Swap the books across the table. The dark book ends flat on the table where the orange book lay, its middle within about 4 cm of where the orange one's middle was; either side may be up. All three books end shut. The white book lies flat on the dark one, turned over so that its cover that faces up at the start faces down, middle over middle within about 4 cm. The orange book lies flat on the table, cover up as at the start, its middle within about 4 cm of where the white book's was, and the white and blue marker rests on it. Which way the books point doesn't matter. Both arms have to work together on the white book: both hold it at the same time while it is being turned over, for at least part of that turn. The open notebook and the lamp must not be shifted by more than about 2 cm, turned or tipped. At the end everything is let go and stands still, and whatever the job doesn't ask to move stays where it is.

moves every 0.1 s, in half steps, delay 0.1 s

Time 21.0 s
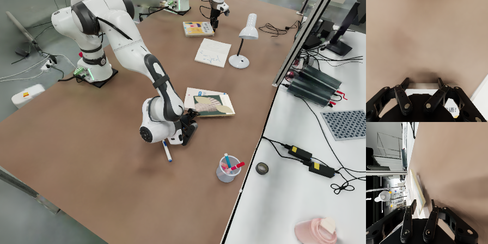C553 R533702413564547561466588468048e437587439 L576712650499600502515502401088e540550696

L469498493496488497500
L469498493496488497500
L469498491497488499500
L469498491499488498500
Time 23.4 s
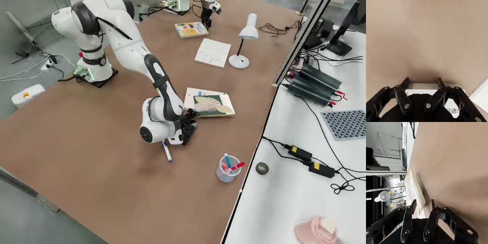C553 R533702413564547561466588467048e437587439 L561713651499600502531503405088e534548696

L469494484496488497500
L471494483496488497500
L483494484496490497500
L494494485495492498500
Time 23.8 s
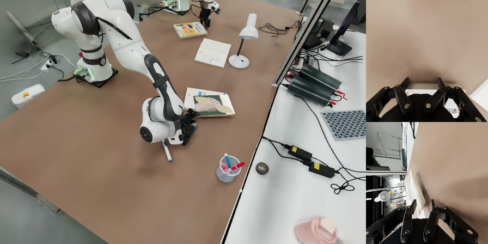C553 R533702413564547561466588467048e437587439 L558713651498600502534503406088e533547696

L503494487495494498500
L503494487495494498500
L503494487496496497500
L502494486496496497500
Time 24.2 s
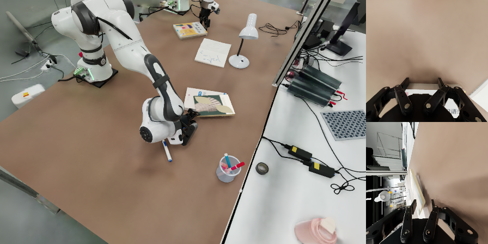C553 R533702413564547561466588468048e437587439 L558713651498600502535503407088e533547696

L502494486496496497500
L502494486496496497500
L502494486496496497500
L502494486496496497500
L502494486496496497500
L503496487
L502496490
L501498493
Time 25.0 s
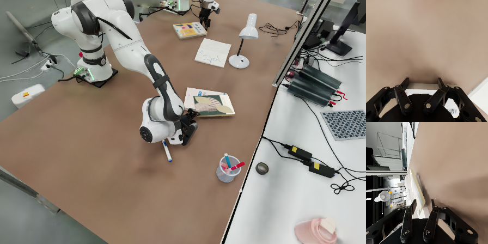C553 R533702413564547561466588468048e437587439 L558712650499600501537502407088e532547696

hold
hold
hold
hold
R505500504 L487502500
